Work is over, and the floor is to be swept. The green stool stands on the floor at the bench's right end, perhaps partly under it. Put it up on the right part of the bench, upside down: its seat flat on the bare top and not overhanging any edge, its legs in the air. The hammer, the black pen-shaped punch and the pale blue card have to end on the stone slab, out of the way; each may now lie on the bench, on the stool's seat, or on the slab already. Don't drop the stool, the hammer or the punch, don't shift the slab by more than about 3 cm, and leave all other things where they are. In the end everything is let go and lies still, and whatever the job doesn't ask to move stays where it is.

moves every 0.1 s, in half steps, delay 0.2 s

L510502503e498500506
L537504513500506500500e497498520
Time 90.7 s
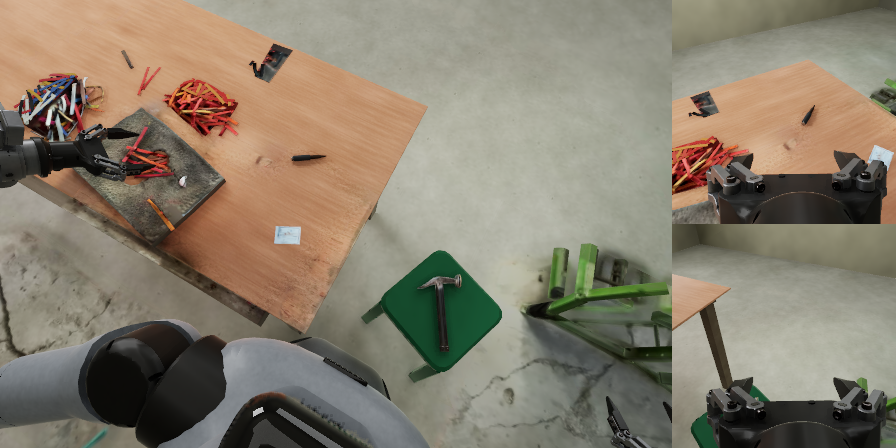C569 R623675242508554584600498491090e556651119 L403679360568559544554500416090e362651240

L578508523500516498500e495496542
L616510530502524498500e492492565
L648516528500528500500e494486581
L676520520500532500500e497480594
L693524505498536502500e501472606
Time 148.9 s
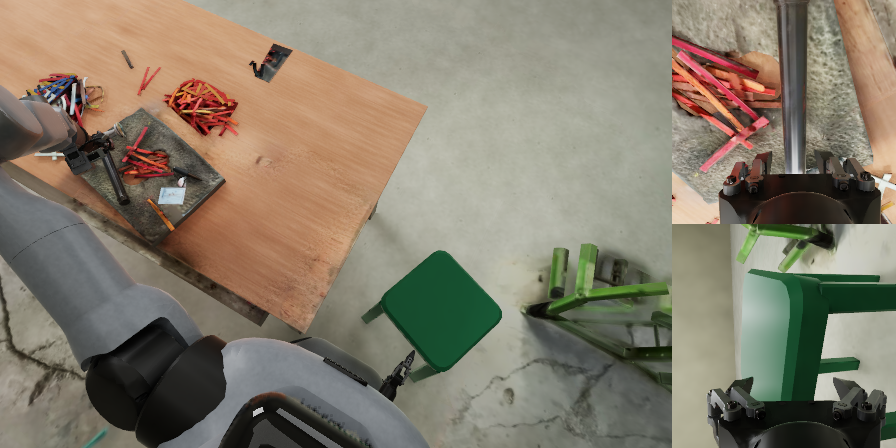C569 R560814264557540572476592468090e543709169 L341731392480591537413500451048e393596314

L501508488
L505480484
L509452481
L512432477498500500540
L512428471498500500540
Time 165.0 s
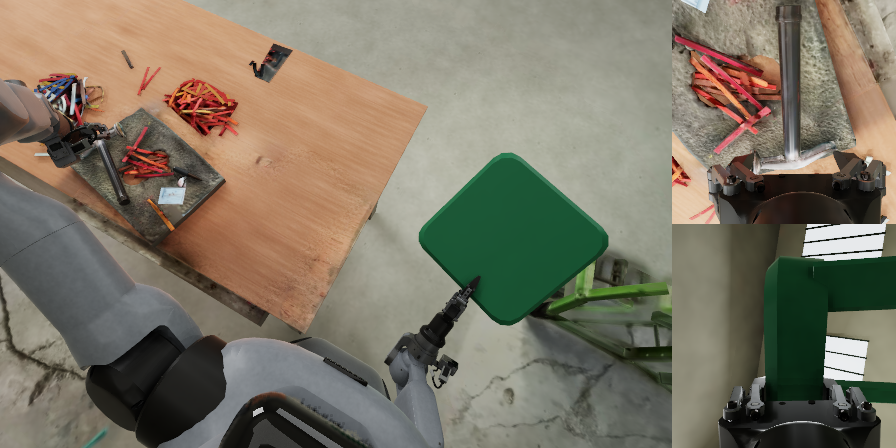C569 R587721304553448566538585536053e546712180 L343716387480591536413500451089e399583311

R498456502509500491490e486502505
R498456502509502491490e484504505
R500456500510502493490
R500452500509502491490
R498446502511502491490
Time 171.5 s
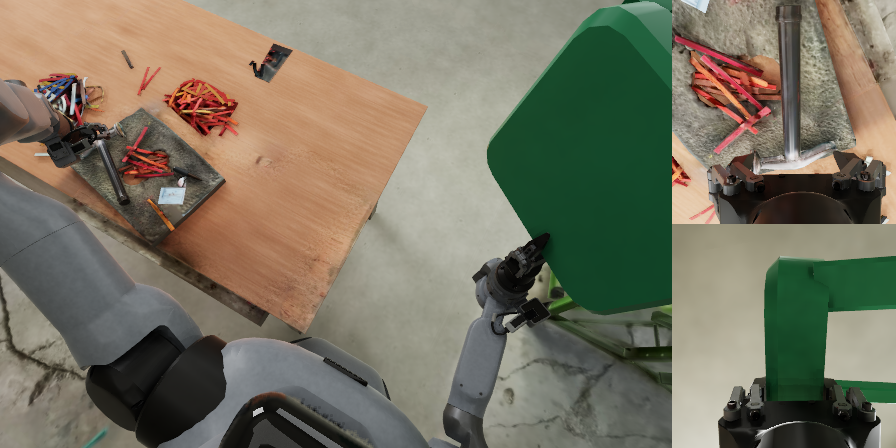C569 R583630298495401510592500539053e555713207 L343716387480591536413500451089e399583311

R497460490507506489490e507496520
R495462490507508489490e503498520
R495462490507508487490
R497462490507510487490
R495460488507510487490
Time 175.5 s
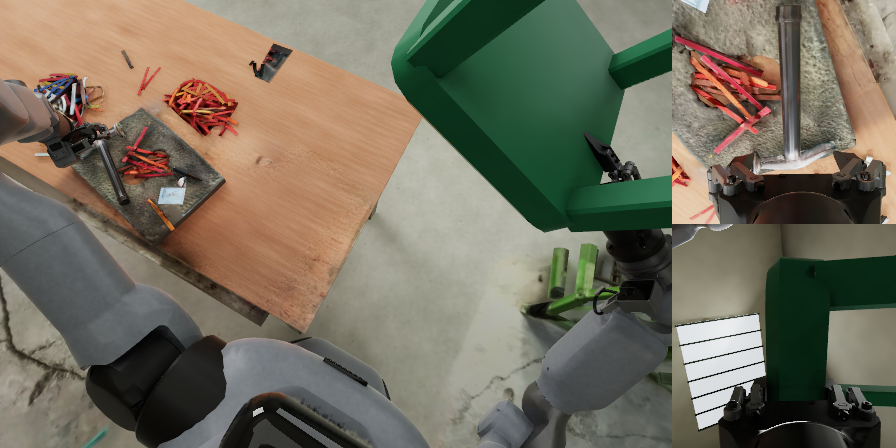C569 R575610322432453556546413483052e582699224 L343716387480591536413500451089e399583311

R510482503502506500490
R509486507504508498490
R509492511502508496490
R507490512502506498490e510494499
R507490514502506498490
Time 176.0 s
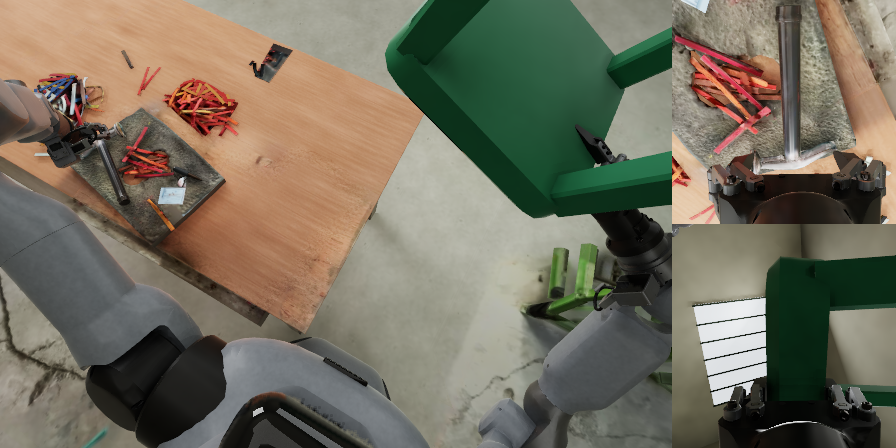C569 R576614327433460563539409484052e582699225 L343716387480591536413500451089e399583311

R505494516500508496490
R505490510502506498490
R500486506504504500490
R497486508504502500490
R493492511502502500490
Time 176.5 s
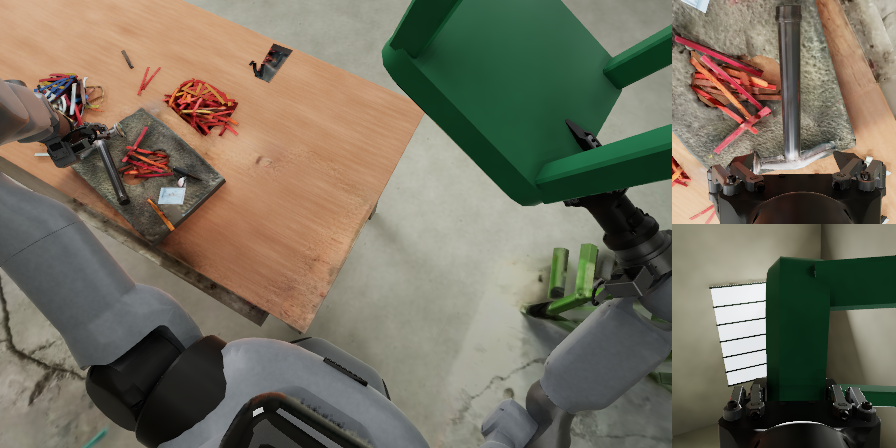C569 R577618332436468569532406486052e583698224 L343716387480591536413500451089e399583311

R495492512502502500490
R495494512502502500490e508496495
R495494512504502500490e512496493
R497496512502504498490
R497498514502504498490
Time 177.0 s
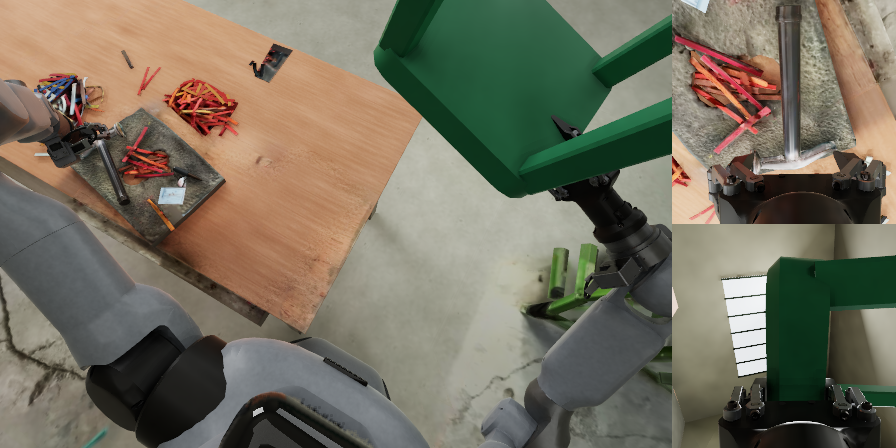C569 R576623337436473572527404489052e583698225 L343716387480591536413500451089e399583311

R496488506
R492484503504498504490
R490488507504500504490e510496493
R489494511502500502490e511496491
R489498509502500500490
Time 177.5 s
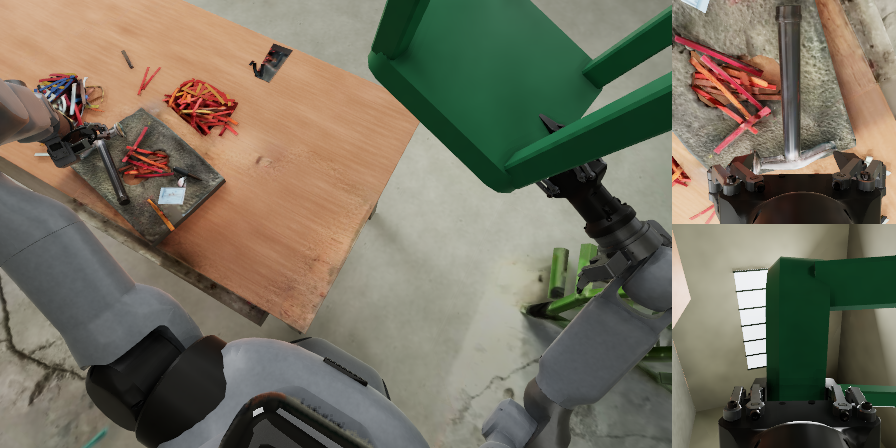C569 R575627341437478575523403491052e584698224 L343716387480591536413500451089e399583311

R489496511
R489492511504500502490
R487492511504500502490e510494495
R487494511504500500490e515492491
R490488505
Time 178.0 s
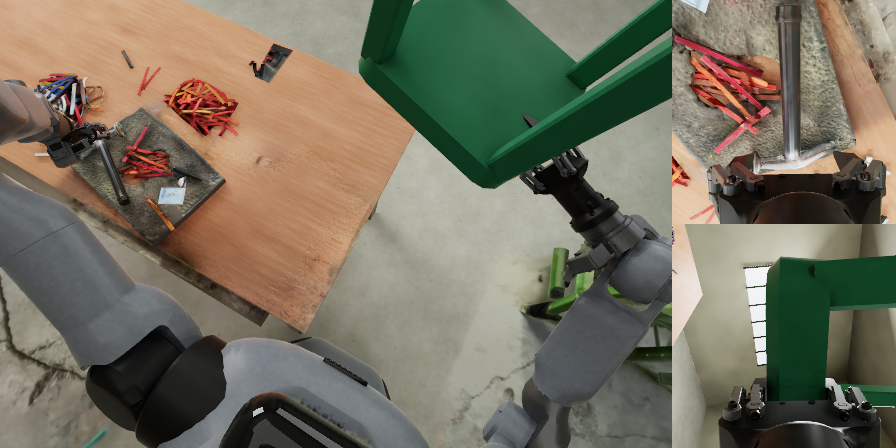C569 R572633345438483576520402494052e584698224 L343716387480591536413500451089e399583311

R490490505504498504490
R488488505504498504490
R482494507504498502490e508496495
R483494509504498502490e510494493
R485496509502498502490
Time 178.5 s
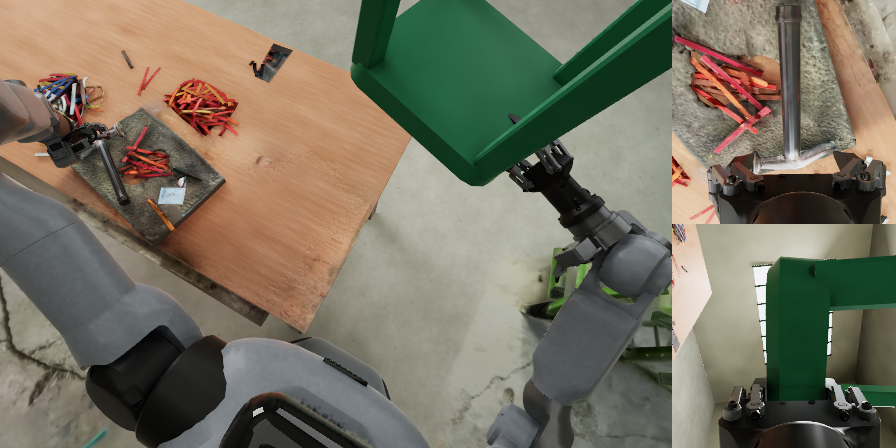C569 R569638348437487576517402497052e585697223 L343716387480591536413500451089e399583311

R485496509
R485490509504500504490
R482490507504498504490e510494495
R488484503506498504490e517490491
R488486503506498502490
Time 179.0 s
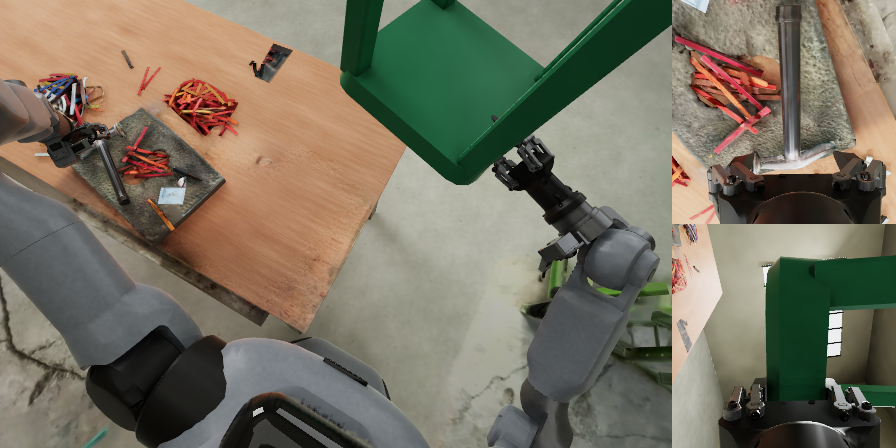C569 R565644351436490577515401500052e585697222 L343716387480591536413500451089e399583311

R486486507
R480490507504498504490
R478488506504498504490e512492495
R480492505e518490493
R480492505504496502490
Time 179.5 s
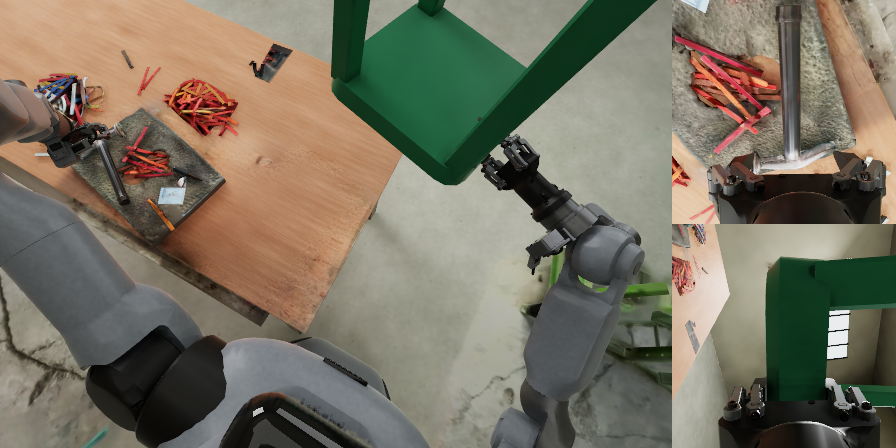C569 R561648353436493576513401502052e586697221 L343716387480591536413500451089e399583311

R478488508504496504490
R482488507
R486482505504498504490e514490497
R484484503504498504490e522486492
R484486505506498504490
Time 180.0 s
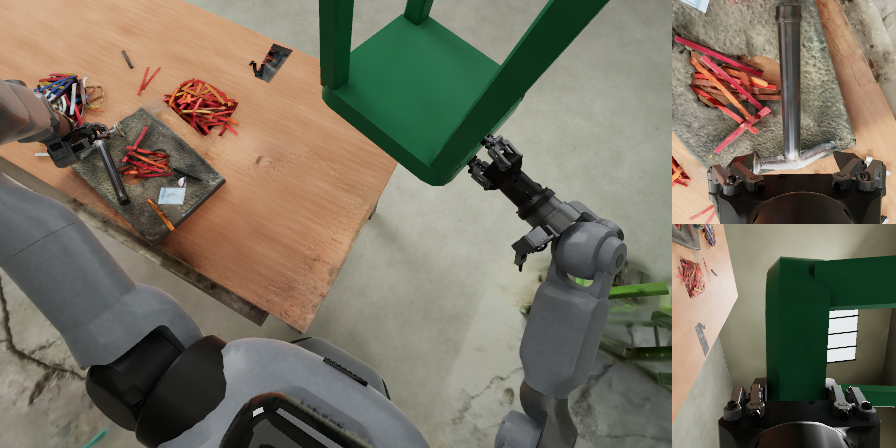C569 R557654356435496576511401504052e588696220 L343716387480591536413500451089e399583311

R478488506506496504490
R478490506504496504490
R478490508504498504490e514490499
R478488508504498506490e518486497
R480490505504498504490
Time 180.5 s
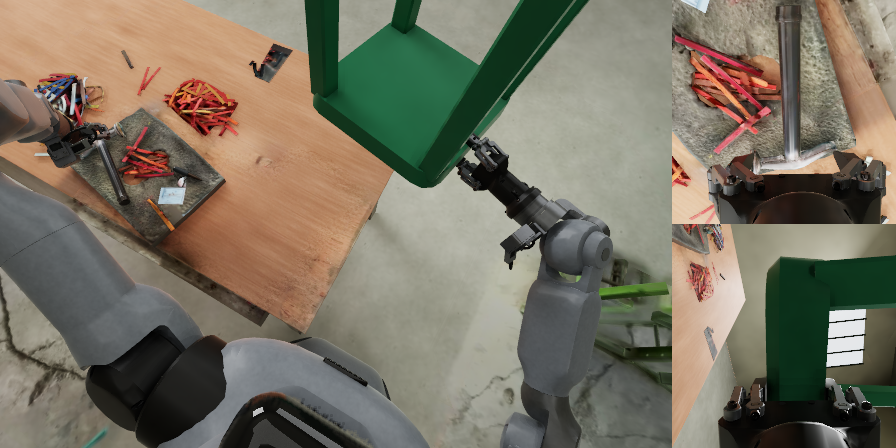C569 R553659357433499575509401507052e589695220 L343716387480591536413500451089e399583311

R480490507504498504490
R488480505506498506490
R484478505506498506490e516486501
R482482505506498504490e520482499
R478490506504496502490
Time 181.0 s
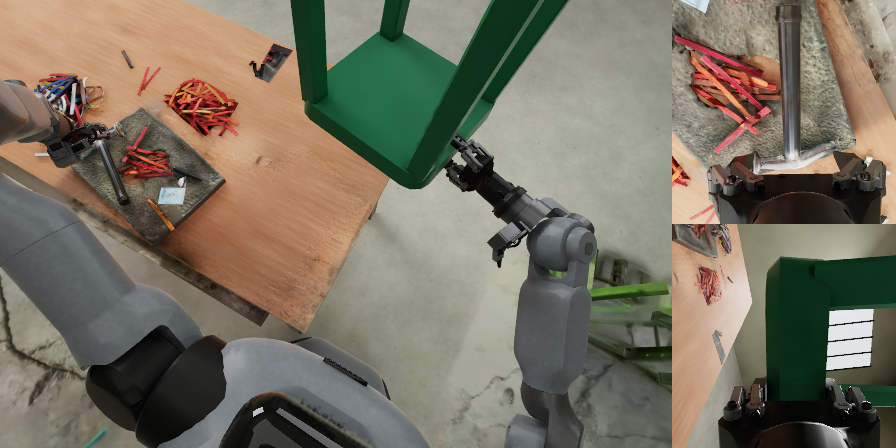C569 R548663359432501574508401509052e591694220 L343716387480591536413500451089e399583311

R478490508504498504490
R480486507506498506490
R478486506506498506490e512488503
R476490506504496504490e518484503
R478492508
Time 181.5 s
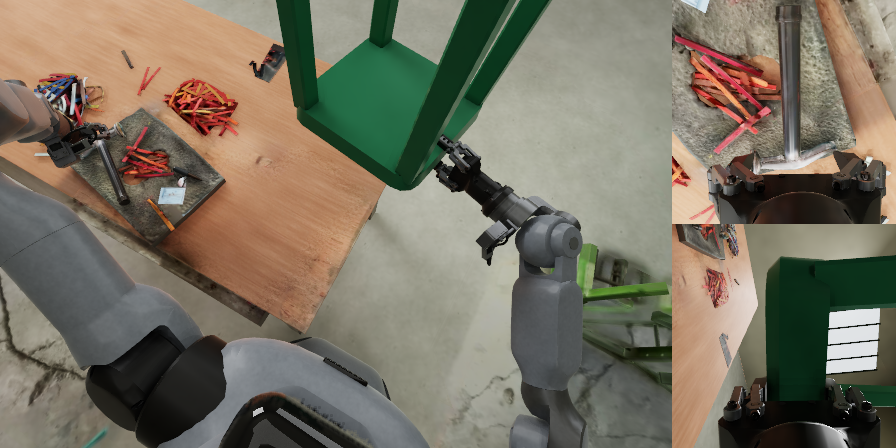C569 R544668360431503573506401510052e592692220 L343716387480591536413500451089e399583311

R486480507506498506490
R484476505506498506490
R480482505506498506490e514486505
R476488508504498504490e516484505
R478490508
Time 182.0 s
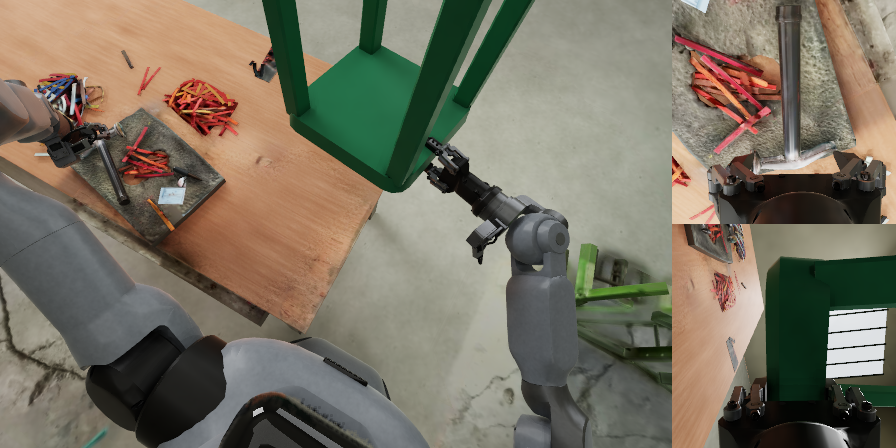C569 R540673362430505571504401511052e594691221 L343716387480591536413500451089e399583311

R480488507506498504490
R476486508506496506490
R476488508504496506490e511486511
R476488508504498504490e515482509
R486480505506498504490
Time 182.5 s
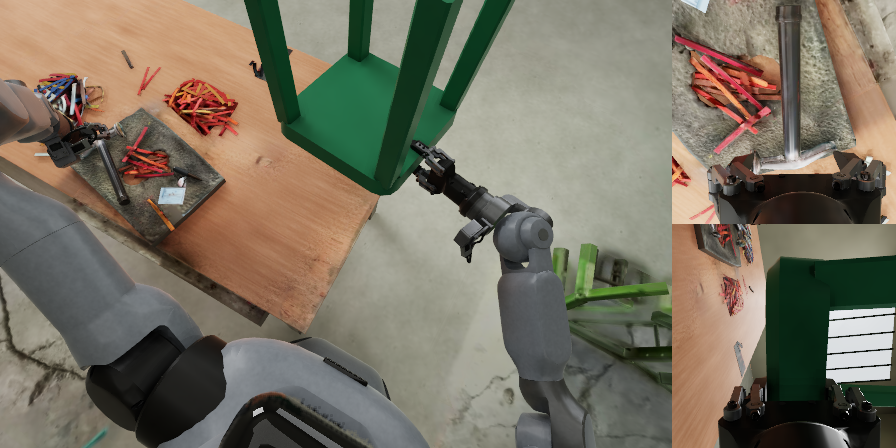C569 R534679363429508570502401513052e595690222 L343716387480591536413500451089e399583311

R484478505506498506490
R483482509506498506490
R477486510506498504490e507488512
R476486508504498504490e511484511
R478486508504498504490
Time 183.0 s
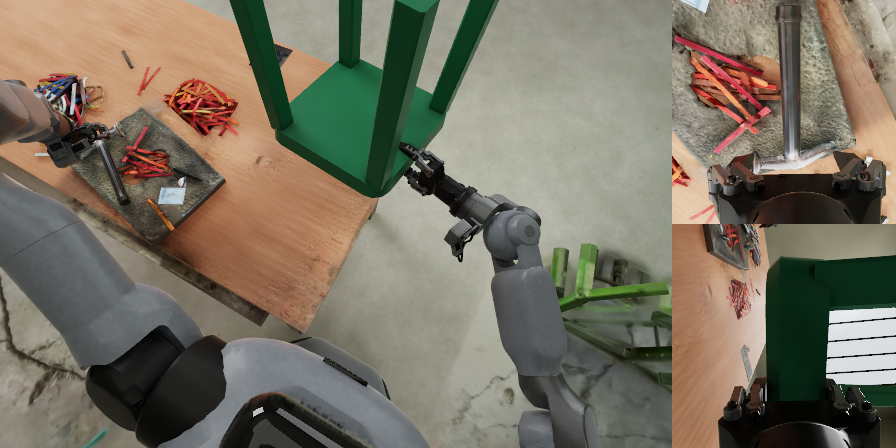C569 R530683364428510569500401514052e596688223 L343716387480591536413500451089e399583311

R481486509506498504490
R477486510506498504490
R474486508504498506490e505490514
R480478507506498506490e511484511
R484478507506498506490
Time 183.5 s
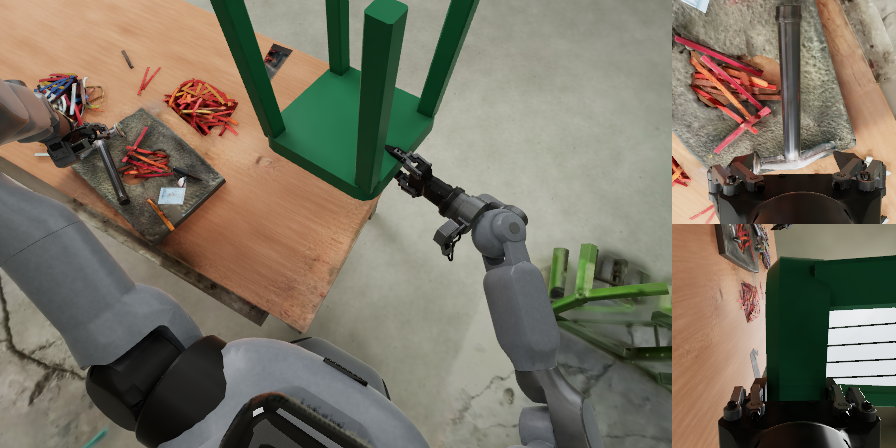C569 R526689365427513567497401515052e596687225 L343716387480591536413500451089e399583311

R485482509506498504490
R476488508506498504490
R474486506506496504490
R474484508504496506490e505486516
R477488510504498504490e507484518
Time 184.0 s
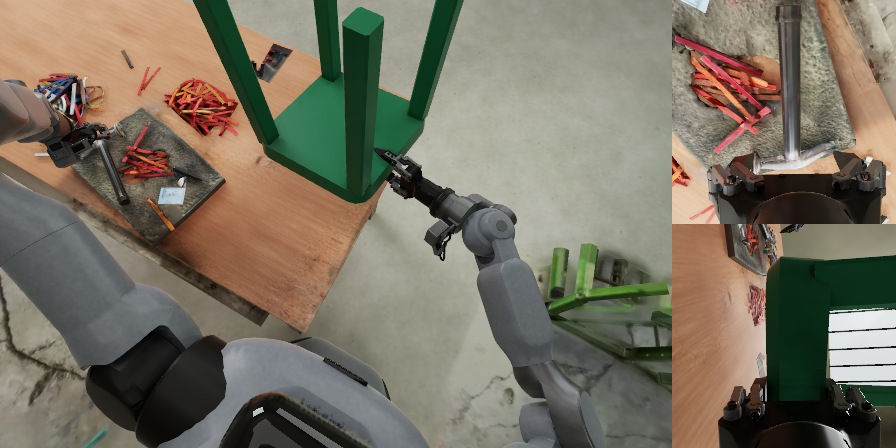C569 R522694366426515566494401515052e596686228 L343716387480591536413500451089e399583311

R479486510506498504490
R479486510506498504490
R480478507506498506490
R478478508506498506490
R478482508506498506490e505486516
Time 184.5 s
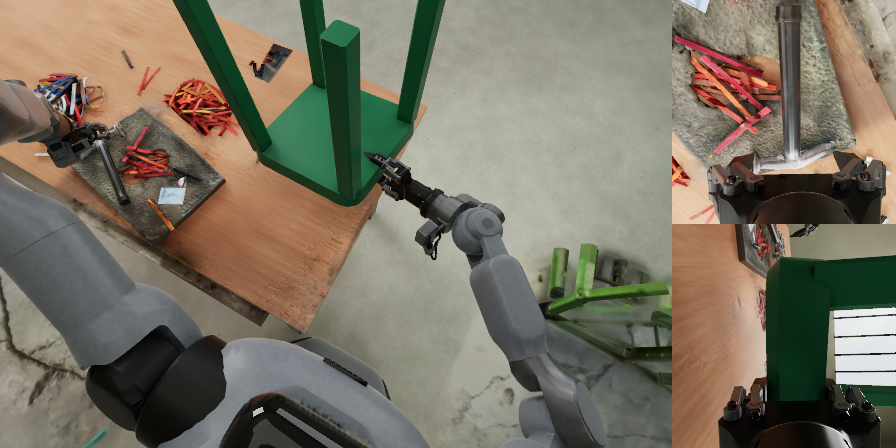C569 R517699366425517564491402516052e596685230 L343716387480591536413500451089e399583311

R474488506504498504490e505484518
R476488506504496504490
R479486510506498504490
R475486510506498504490
R472486508506496506490
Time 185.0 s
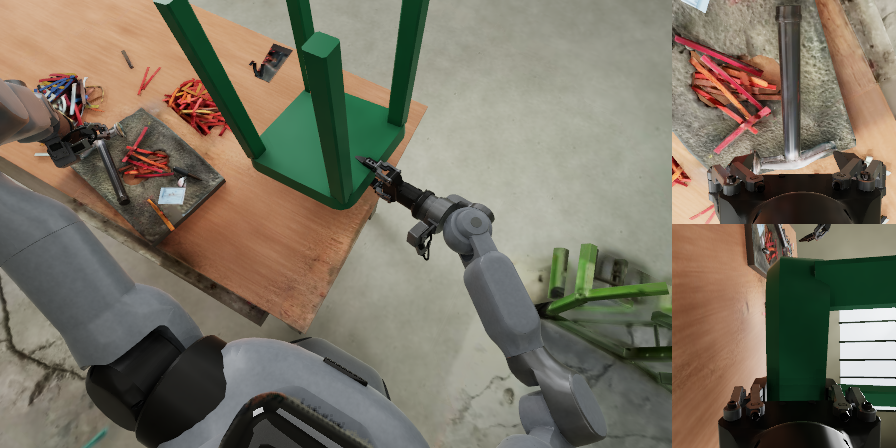C569 R513704366425519563488402516052e596684233 L343716387480591536413500451089e399583311

R472488508506496506490e499490518
R480482507504498506490e505486516
R482482507504498504490
R481480509506498504490
R474486508506498504490
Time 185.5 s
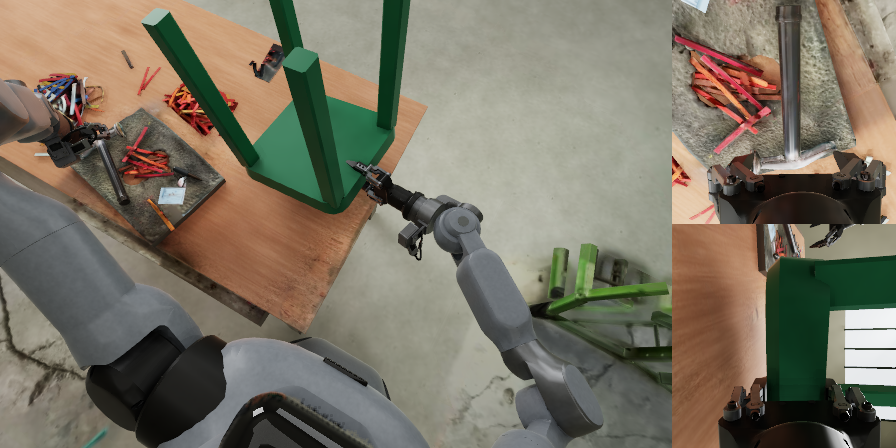C569 R508709366423521561486402516052e595683236 L343716387480591536413500451089e399583311

R470486506506498504490
R472486506506498504490e497490518
R472490506504496506490e499488520
R474488506504496504490
R476484508506498504490
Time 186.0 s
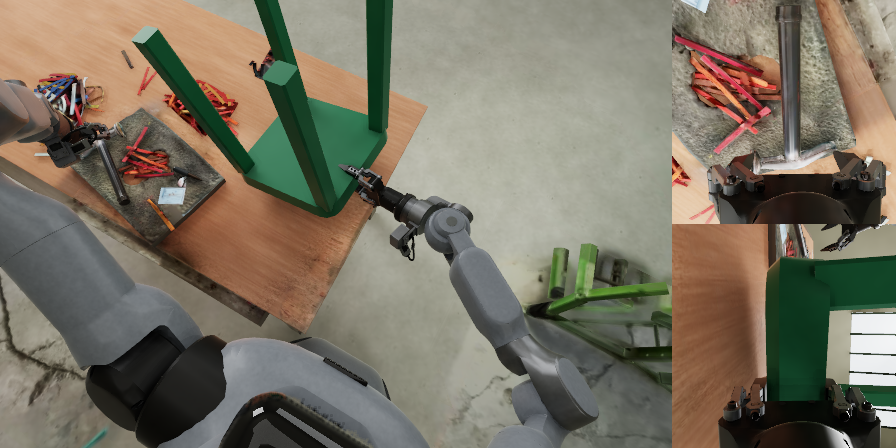C569 R504714366423524559482403515052e594683238 L343716387480591536413500451089e399583311

R479478510506498506490
R485480509505498508490
R491484509505500508490e501490512
R493486509507500508490e505488510
R495484508507500508490
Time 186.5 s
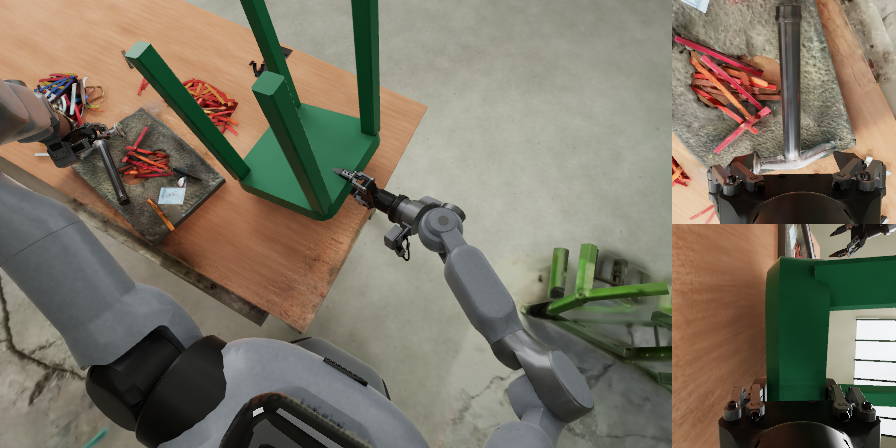C569 R500719366422525557480403515052e592683240 L343716387480591536413500451089e399583311

R497482508505500508490
R493480509505500508490
R492482507504500506490
R492484505504500506490
R492488505504500506490
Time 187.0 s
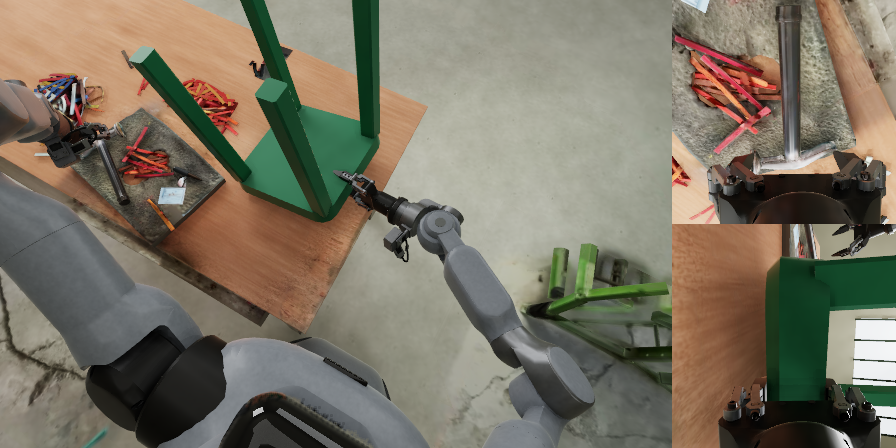C569 R501721367422524558480403514052e592682241 L343716387480591536413500451089e399583311

R492490505502500506490e503488510
R494492504502500506490e505486512
R496494504
R498496504
R496496504
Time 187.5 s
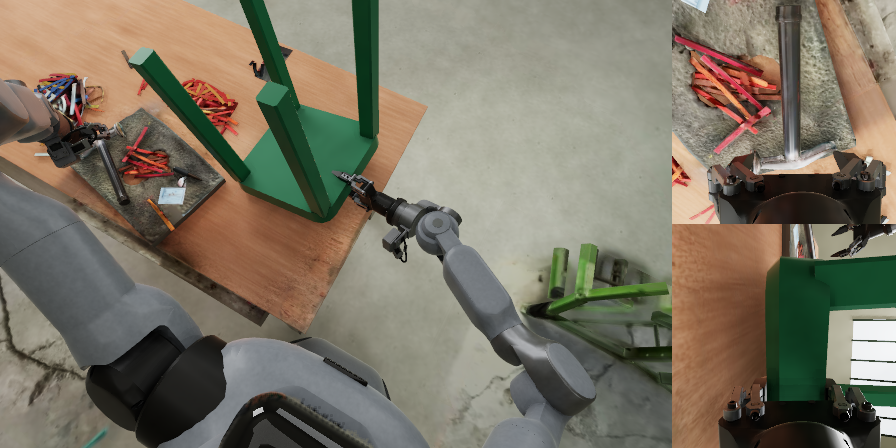C569 R500722367422523558481403513052e593681243 L343716387480591536413500451089e399583311

R496500502
R498502502
R498504502
R498504500e503492508
R498502500500500502539e505490508
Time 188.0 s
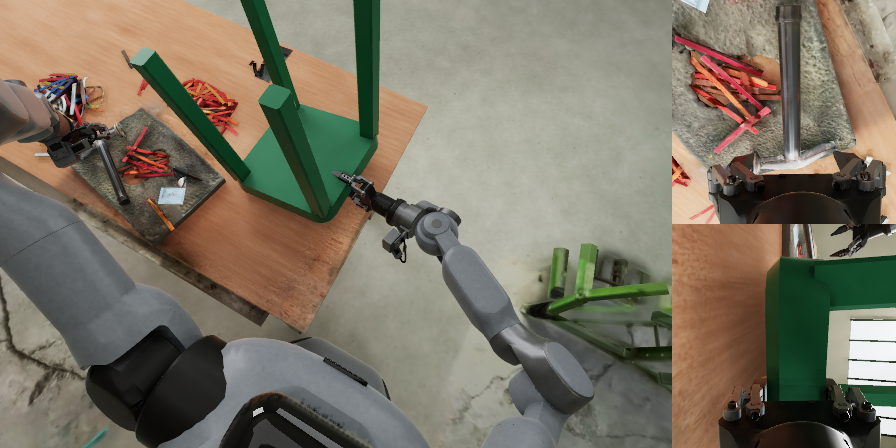C569 R500723367421522558482402513052e592681243 L343716387480591536413500451089e399583311

R500502500500500502539
R500500502500500502534
R500494502500500502515
R498490502
R498490502
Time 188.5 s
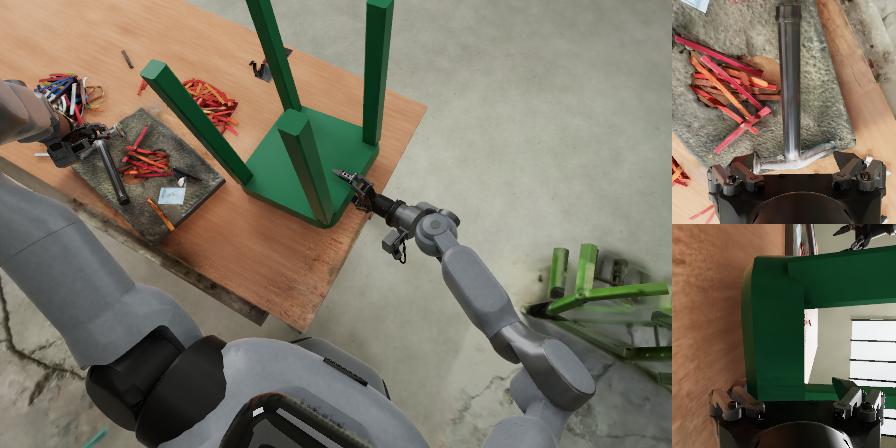C569 R500725367422522558482403513089e593680244 L343716387480591536413500451089e399583311

R498490502
R498490502
R498490502
R498492502
R498492502
R498496502
R498496502
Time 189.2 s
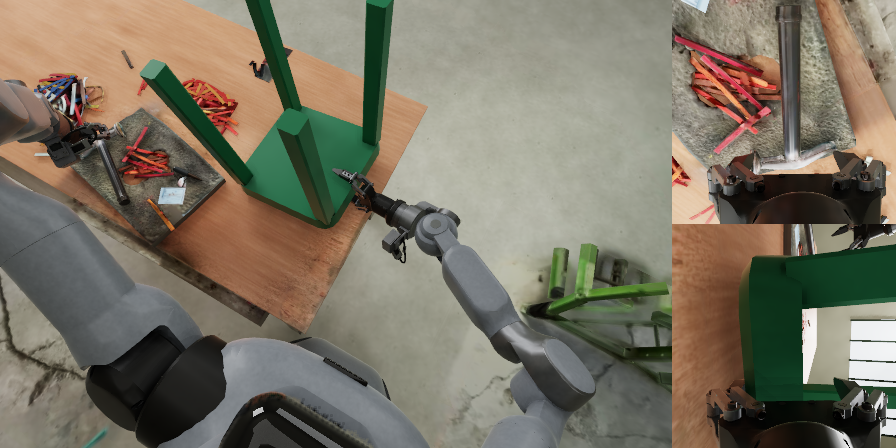C569 R500724367421522558482402513090e593679244 L343716387480591536413500451089e399583311

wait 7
R500512500491502489500
R500526498483502479500
R498516496489500483500
R500520496487500481500
R500532496480500475500
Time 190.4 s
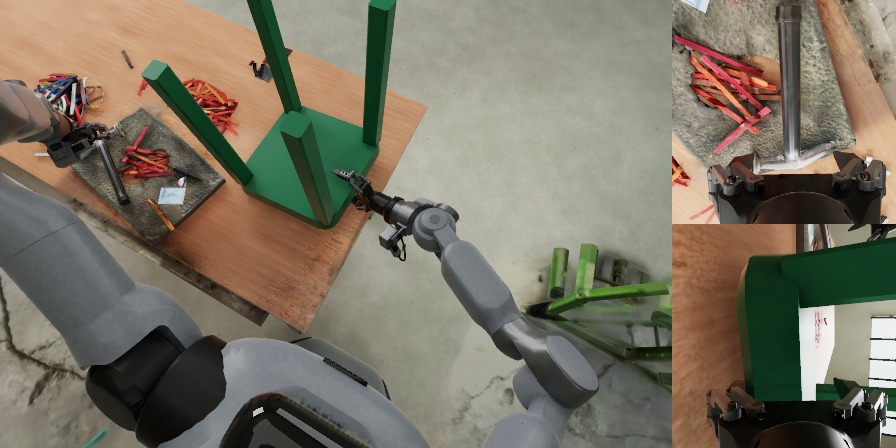C569 R500726368424532557475405520090e593677246 L343716387480591536413500451089e399583311

R496518498487498481500
R507504491497498492500
R519504483
R529508480
R521508483
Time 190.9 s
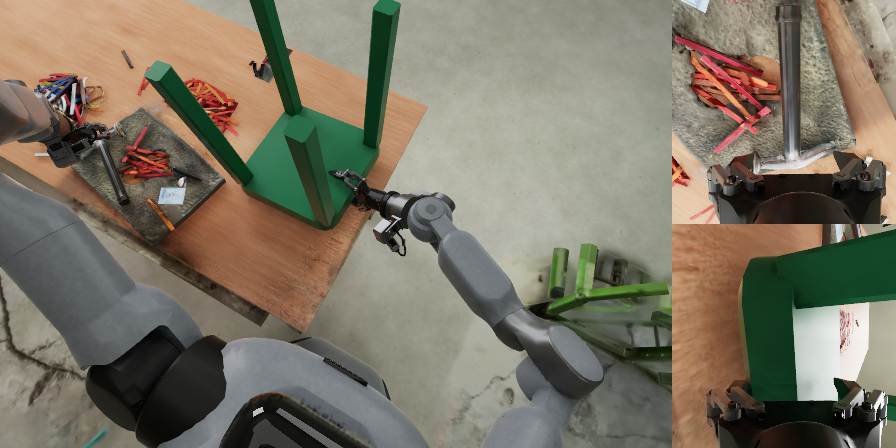C569 R500730366429546553463411528090e594674249 L343716387480591536413500451089e399583311

R519506483
R521504481
R527506478
R527504478
R525504480
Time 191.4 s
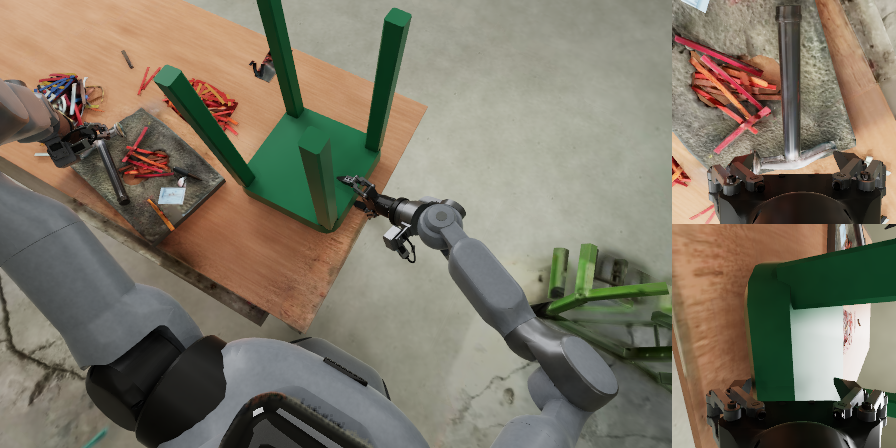C569 R506730363429547553463412528090e598673244 L343716387480591536413500451089e399583311

R525502480
R523500478
R525504478
R531510478
R530512476
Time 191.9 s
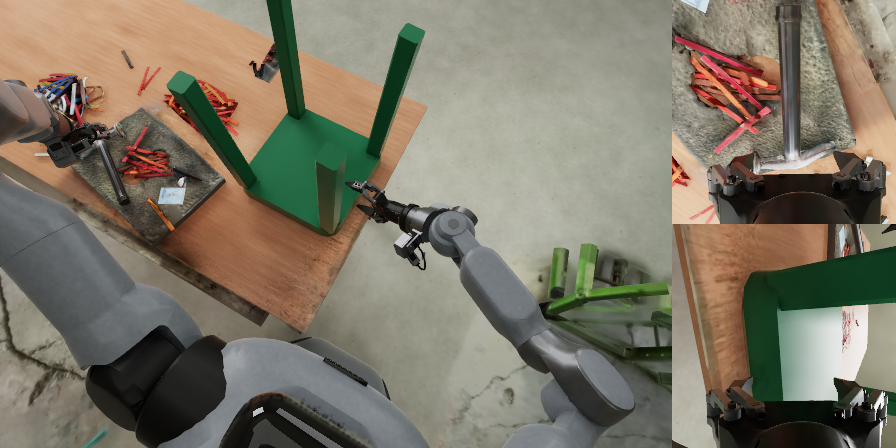C569 R511729358429546553463411527090e602672239 L343716387480591536413500451089e399583311

R521512483
R517504485
R517494485
R523490484
R523488484
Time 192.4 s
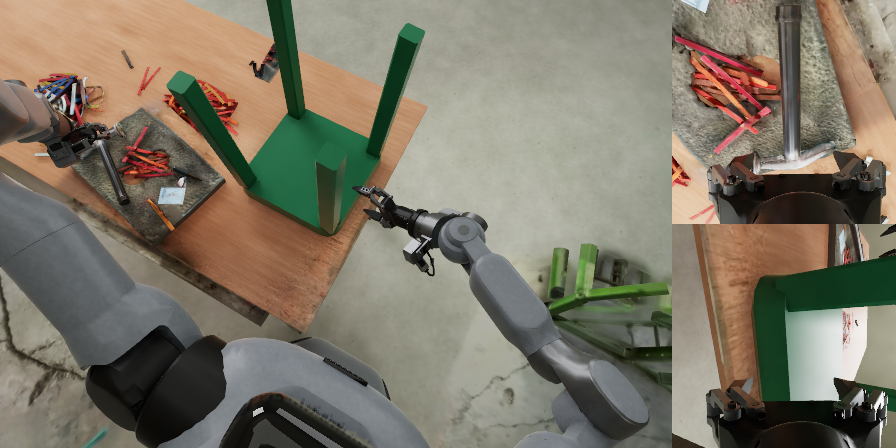C569 R515728355428546553464411527090e605670235 L343716387480591536413500451089e399583311

R523490482e519478485
R521488485e519478487
R519490485
R517490485
R519488485
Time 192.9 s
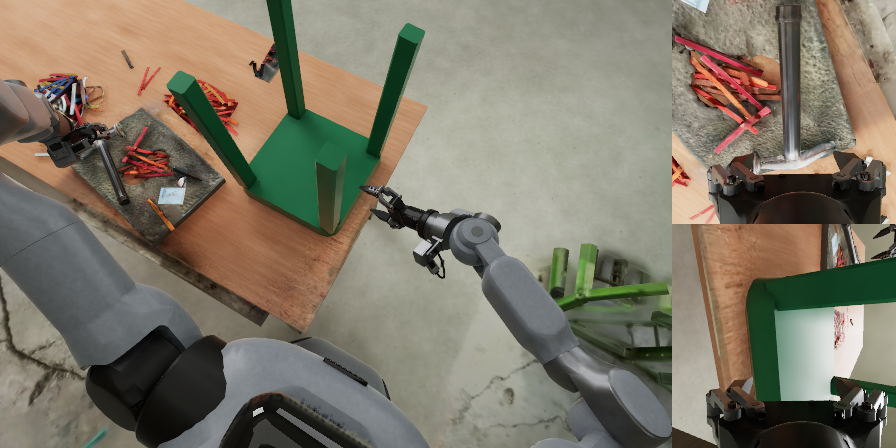C569 R519722352428545553464411527090e609666232 L343716387480591536413500451089e399583311

R521484487
R515496491
R510506495
R506512494
R508512493
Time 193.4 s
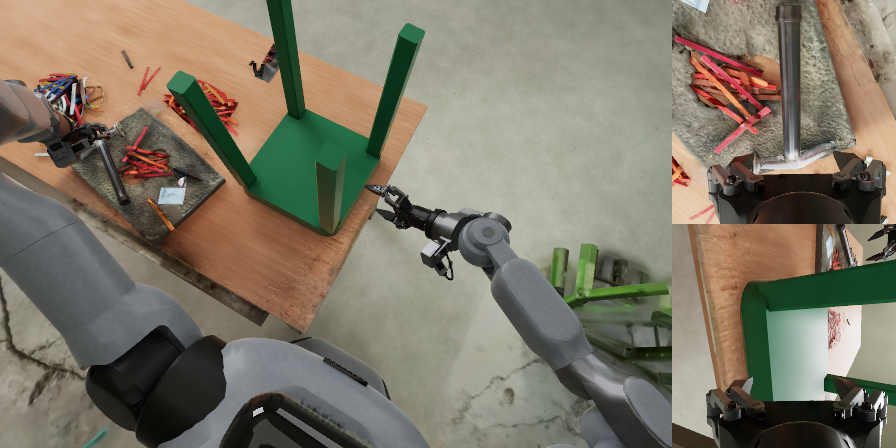C569 R522717350428546553464411527090e611663230 L343716387480591536413500451089e399583311

R508512495
R510514495
R508514495
R508514495
R508514495
R508514495
R508514495
R508512495
R506508498
R502506498
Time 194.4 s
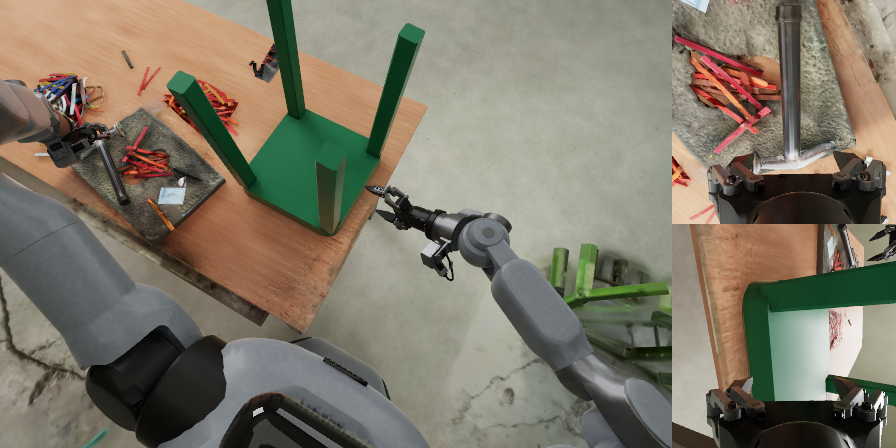C569 R522717350429546553463411528090e611663229 L343716387480591536413500451089e399583311

R502506498
R502506498
R502504498
R502504498
R502504500
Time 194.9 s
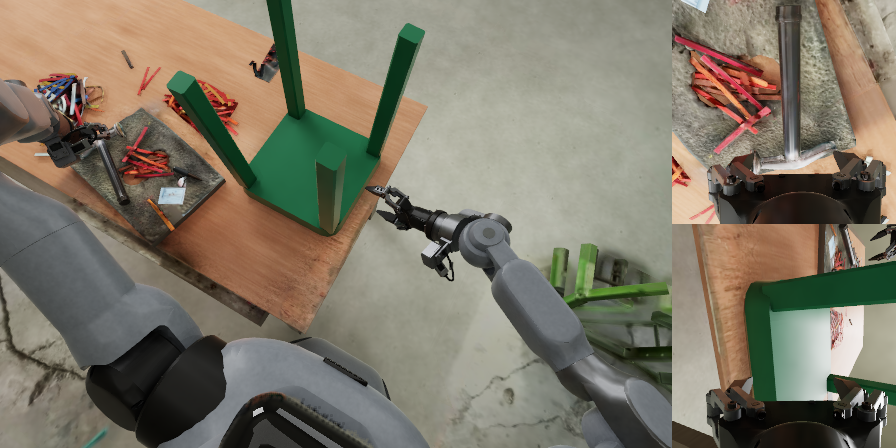C569 R522717350429546553463411528090e611663229 L343716387480591536413500451089e399583311

hold
hold
hold
hold
hold
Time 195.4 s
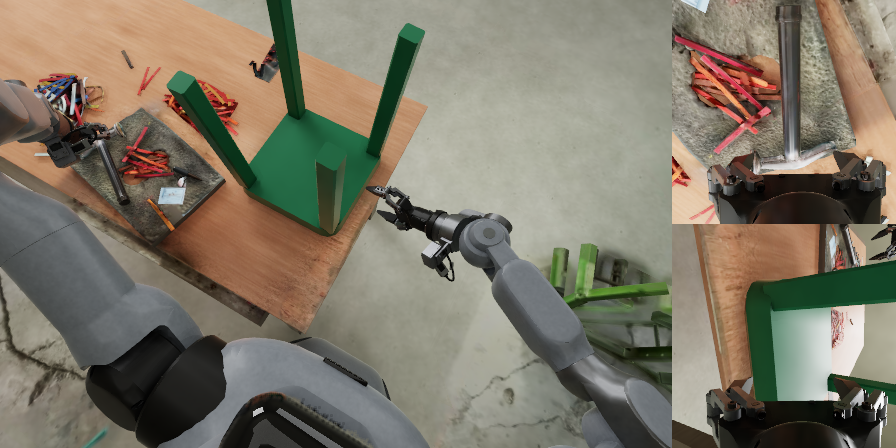C569 R523718350429547553463412528090e611663229 L343716387480591536413500451089e399583311

hold
hold
hold
hold
